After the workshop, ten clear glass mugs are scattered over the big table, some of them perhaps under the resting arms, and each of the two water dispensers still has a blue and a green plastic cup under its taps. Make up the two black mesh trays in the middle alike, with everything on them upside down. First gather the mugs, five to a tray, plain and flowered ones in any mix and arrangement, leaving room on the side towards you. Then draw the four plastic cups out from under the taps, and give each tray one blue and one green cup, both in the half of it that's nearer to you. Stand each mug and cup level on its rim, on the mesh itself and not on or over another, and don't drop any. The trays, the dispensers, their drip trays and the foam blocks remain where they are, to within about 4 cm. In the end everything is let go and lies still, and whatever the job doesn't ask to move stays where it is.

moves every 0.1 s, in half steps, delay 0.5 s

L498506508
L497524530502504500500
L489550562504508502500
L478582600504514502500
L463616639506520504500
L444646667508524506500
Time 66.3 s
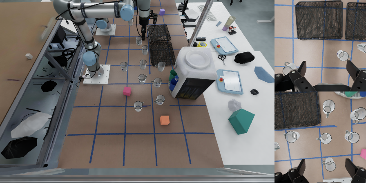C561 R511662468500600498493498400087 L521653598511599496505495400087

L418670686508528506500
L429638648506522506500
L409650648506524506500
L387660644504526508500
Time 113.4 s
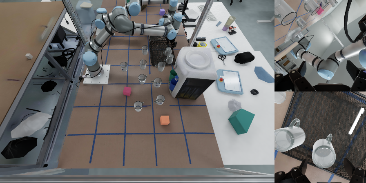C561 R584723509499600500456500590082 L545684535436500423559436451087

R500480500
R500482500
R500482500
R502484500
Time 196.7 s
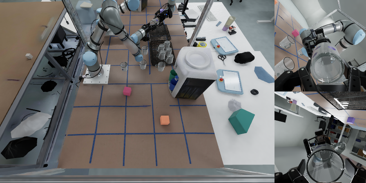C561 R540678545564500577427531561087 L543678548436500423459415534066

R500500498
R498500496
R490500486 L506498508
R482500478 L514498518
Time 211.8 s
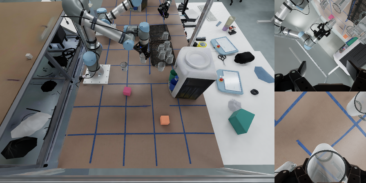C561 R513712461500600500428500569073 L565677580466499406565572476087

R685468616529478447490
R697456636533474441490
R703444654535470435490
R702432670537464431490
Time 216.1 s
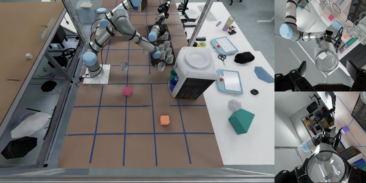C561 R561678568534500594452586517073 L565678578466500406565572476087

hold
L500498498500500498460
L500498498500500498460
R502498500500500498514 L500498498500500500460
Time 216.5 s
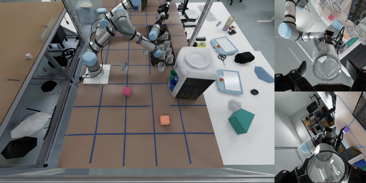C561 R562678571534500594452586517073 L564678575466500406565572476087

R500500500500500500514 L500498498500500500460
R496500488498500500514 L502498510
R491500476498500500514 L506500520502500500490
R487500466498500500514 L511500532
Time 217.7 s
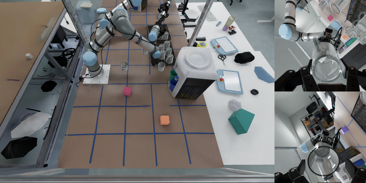C561 R560678567534501594452586516087 L566678579466501406566572477060

R473528469441502529500 L509530540538496505490
R471530469439502531500 L509532540538496503490
R469530471439502531500 L511532540538496503490
R469530469439502531500 L511532540538494503490
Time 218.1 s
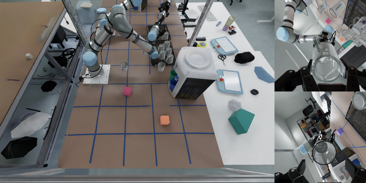C561 R558679562534510594449585509087 L567680584466507406565574482060

R469528469439502531500 L511532542538494503490
R469526469439504529500 L511532542540494503490
R471522469439504529500 L509532542540494503490
R471522469439504529500 L509532542540492503490
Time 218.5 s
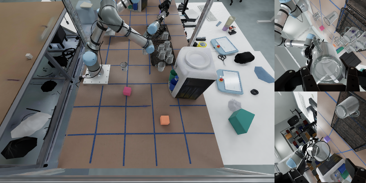C561 R556682558532539586438577488087 L568684589467522408564577496060

R471522469437506529500 L509532542538492503490
R471522467437506527500 L511532542538490503490
R471524465439506527500 L511532542538490503490
R471524463441506525500 L511532542538490501490
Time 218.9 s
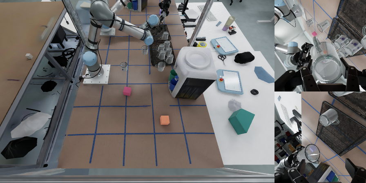C561 R554686555527560575429565473087 L570688593468535412563578508060

R471524463442506523500 L511530542538490501490
R471528463446506523500 L511530542538490501490
R471526465450506521500 L511530542538488501490
R471526465454506519500 L509532540538488501490
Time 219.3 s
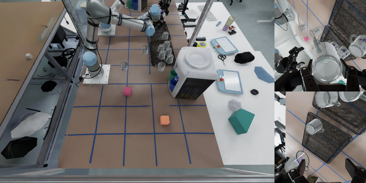C561 R551689551520581556421547460087 L571692598470548418561576522060

R471526465458506517500 L509532540538488499490
R471526465462506515500 L509532540538488499490
R473528465468506513500 L511532540538486499490
R473528467472504511500 L511530540538486499490
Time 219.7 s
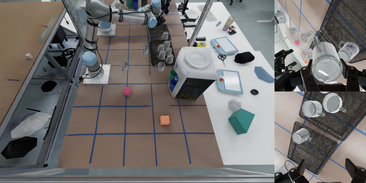C561 R547692547512593534416528453087 L572696603473560425559572536060

R473528467474504509500 L511530540536486497490
R473528467478502506500 L511530540536486497490
R473528467482502506500 L511530540536486497490
R473528469486502504500 L511530540536484497490
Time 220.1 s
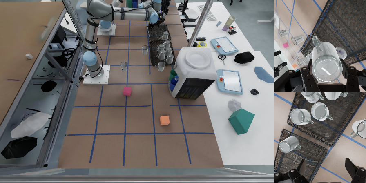C561 R544696543506598517413513452087 L573700608476571434557565550060

R473530467490502504500 L511530540536484495490
R473528469492502502500 L511530542536484495490
R473526469 L511530540536484495490
R473526467 L511530542536484495490
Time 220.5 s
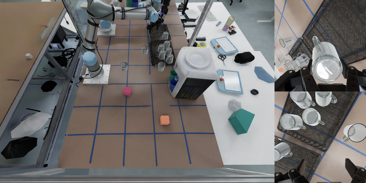C561 R541699539502600506412505452087 L574704612480581445554556562060

R473526467 L511530540536484493490
R475526467 L509530540534484493490
R475526467 L509530540534484493490
R475526467 L509532540534484493490
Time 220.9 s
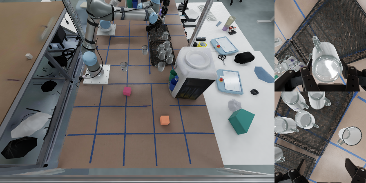C561 R537703535500600501412501452087 L575708617484589456551545573060

R475524467 L509532538532484493490
R475526467 L511534536532484491490
R473526467 L511534536530484491490
R473526467 L511536534528484491490
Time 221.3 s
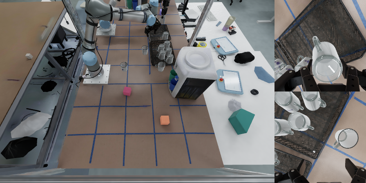C561 R534706532500600500412500453087 L577711622489594469547532582060

R473526467 L509536534528486491490
R475526467 L507538530524488491490
R475526469 L507538524520490494490
R475524469 L504538520516492494490
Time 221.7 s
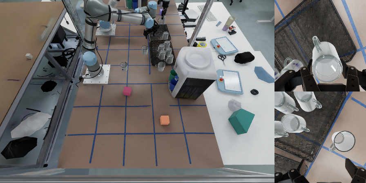C561 R531709528500600500412500453087 L578715626493598482542520589060

R477522470 L504538518514492496490
R481518474 L504534514510494496490
R481518476 L502534510508496498490
R484516478 L502532506
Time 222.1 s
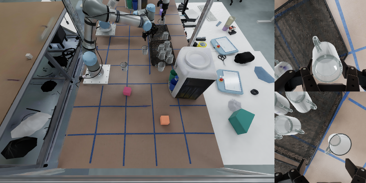C561 R528712524500600500412500453087 L579720630497600492537508593060

R486514480 L500530504
R486514480 L500526502
R488512482 L500524502
R488512484 L500522502
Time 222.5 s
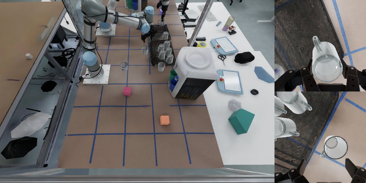C561 R525715521500600500412500453087 L579724632500600498534501594060

R490510486 L500522502
R490510486 L500520502
R492508488 L500520502
R492506488 L500518502
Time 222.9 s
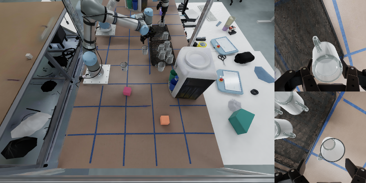C561 R523717519500600500412500453087 L579727632501600500533500594060

R494506490 L500516502
R494506490 L500514502
R494504492 L500514502
R494504492 L500514502
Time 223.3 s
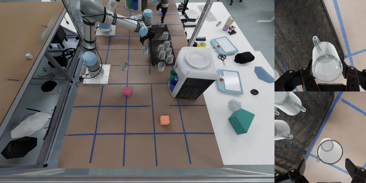C561 R522719517500600500412500453087 L579729632501600500533500594060

R494504492 L500512502
R496504492 L500512500
R496504492 L500512500
R496504492 L500512500
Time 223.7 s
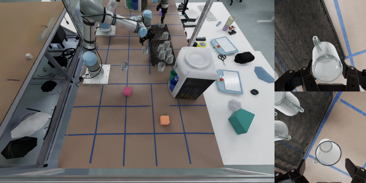C561 R521720516500600500412500453087 L579730632501600500533500594060

R496504492 L500512500
R496502494 L500512502
R496502494 L498512502500500500515
R496502494 L498512502500500500515
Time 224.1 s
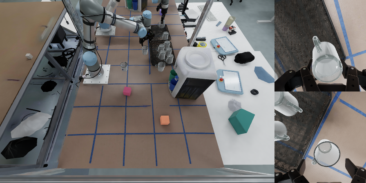C561 R521720515500600500412500453087 L579731633501600500533500594060

R496502494 L498512502500500502515
R496502494 L500510502500500502515
R498502496 L500508502500500502512
L500506502
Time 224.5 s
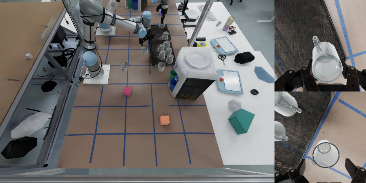C561 R520721515500600500412500453087 L579732632501600500533500594060

L500504502
L500504502
L500504502
hold
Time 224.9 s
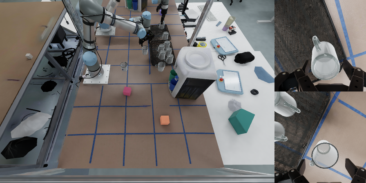C561 R520721514500600500412500453087 L579733632501600500533500594075

hold
hold
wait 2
R500504500 L500488500
R498510502 L500476500
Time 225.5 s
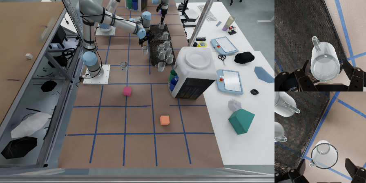C561 R519721514500600500412500453087 L579733632500600500533500594075

R498514502 L500464500
R498520502 L500454500
R498522502 L502448500
R498524502 L502446500
R498524502 L500446498498502498500
R498524502 L500446496496504500500
R498524502 L496446492492510500512
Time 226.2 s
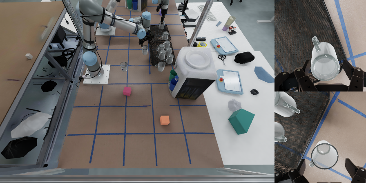C561 R520722514501600500412500453087 L579732633499600500533500594075

R498524502 L494448488486516502512
R498524502 L490450482480526504512
R498526502 L488452478474532505512
R498526502 L483454472468540505500
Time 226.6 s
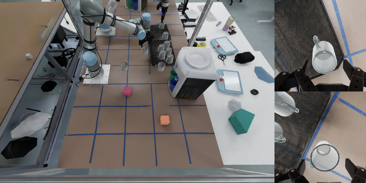C561 R519724514501600500412500453087 L579726633500600500534500594075

R498526502 L481456470464544505500
R498524502 L481460466460548503500
R498524502 L479462466458550503500
R498524502 L479468464456550501500
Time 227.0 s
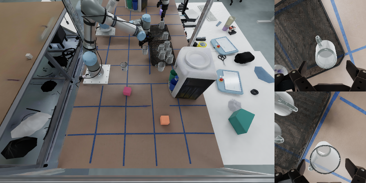C561 R519727514501600500412500453087 L578721631498600495539505592086

R498524502 L477474464456550499500
R498524500 L479474464454550497500
R498522500 L479476464454548495500
R498520500 L479476464452548491500
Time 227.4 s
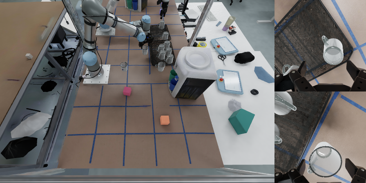C561 R519729514501600500412500453087 L576716628494598481555519582087

R498520500 L479476464452546491500
R498516500 L481478468456540489500
R498514500 L483482472462534491500
R500512500 L483482472462534489500
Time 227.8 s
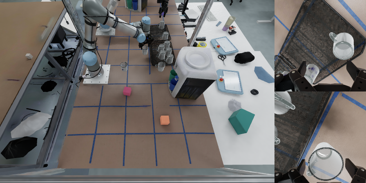C561 R519732514501600500412500453087 L574713624488593466570533563087

R500512502 L483480472458534487500
R500514502 L481478470454536485500
R498514500 L479478468452538481500
R498512500500500502460 L481480470456534483500
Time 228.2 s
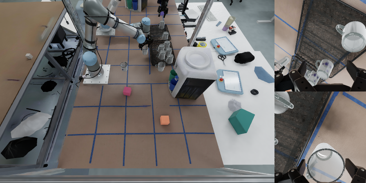C561 R519734514501600500412500453087 L571710620483585451582540542087

R498510500500500502460 L485482474462528483500
R498508500500500502460 L485482474460528483500
R500506500 L483480472456528481500
R500506500500500500460 L481478470451528477500
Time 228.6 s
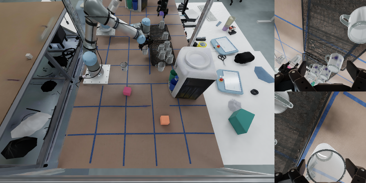C561 R519735514501600500412500453087 L569708617479577440588542522087

R500506500500500500460 L481476468447530475500
R498494500500500500460 L481474468445528473500
R498482500500500500460 L481472468445526471500
R498470500 L481468470445524469500
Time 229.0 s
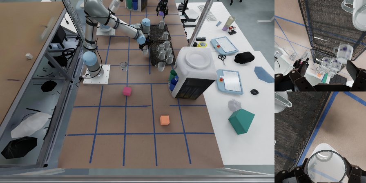C561 R519736514500600500412500453073 L566705613475566429593536500087

R498458500 L483468472443522469500
R502450502 L483466472443520467500
R502446502 L483466472443518467500
R502446502 L483466472443516467500
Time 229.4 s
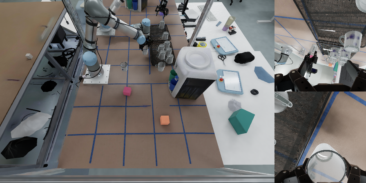C561 R519736514500600500412500453073 L564703610472554421595526484087

R502446502 L483466474443514465500
R502446502 L485466474443512465500
R502446502 L485464474443510465500
R502446502 L485464474443508465500
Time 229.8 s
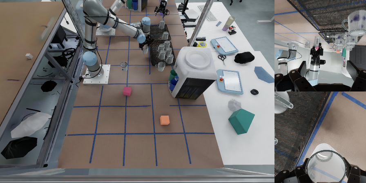C561 R519732514500600500412500453073 L562699606469538413595509470087

R500446502 L485464472441504463500
R500458502 L488474478455502473500
R500470502 L492482484470500481500
R500480502 L496490490484500490500
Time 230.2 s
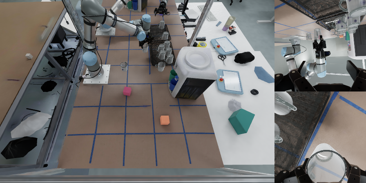C561 R519726514500600500412500453073 L560695603467521408593488464087

R502488502 L498494494492500494500
R502492502 L500498496
hold
hold
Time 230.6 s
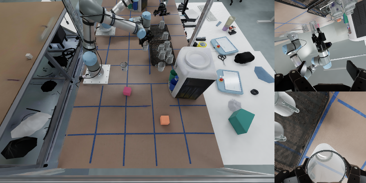C561 R519721514500600500412500453073 L558691600467504406588467467087

hold
hold
hold
hold
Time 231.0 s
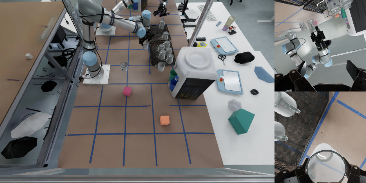C561 R519719514500600500412500453073 L558690600467500406587462469087

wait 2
R498504498
R498504498
hold
R502502502
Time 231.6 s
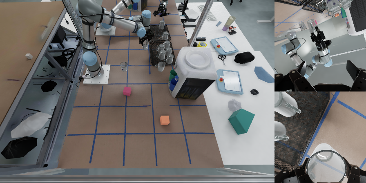C561 R519719514501600500412501453073 L558690599467500406587462469087

R516500512504500496490
R535500527510500492490
R557498549518500486490
R582496570526500479490
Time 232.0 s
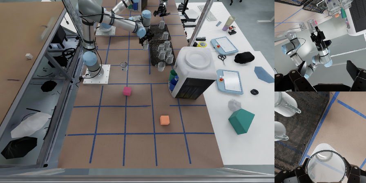C561 R519719514500600500412500453073 L558690599467500406587462469087

R604494590531498471490
R622488605537498465490
R637482621543496461490
R647472633549494455490
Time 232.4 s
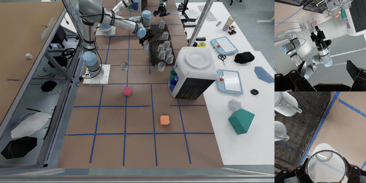C561 R521720516502600502412503453073 L558690599467500406587462469087

R649460645553490451490
R649450651557486447490
R641438653559482445490
R629426653559478441490
